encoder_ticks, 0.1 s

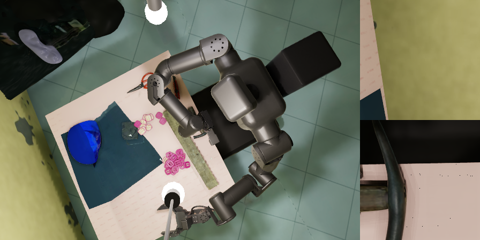R joints -71 -14 105 -114 -120 71 -59, 167 -1 18, 0 0 -100, 100 1 0, 27. L joints -3 22 12 -109 17 34 -23, 591 328 201, 93 -27 -24, -28 -96 0, 108. Camera 340 80 1512, -6 -11 -99, -90 44 0
1242,1892,3246,750,679,2861,1381,27,2017,2304,2189,804,2247,2436,1781,108

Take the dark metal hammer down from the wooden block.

1240,1895,3252,752,690,2857,1393,0,2017,2304,2189,804,2247,2436,1781,108
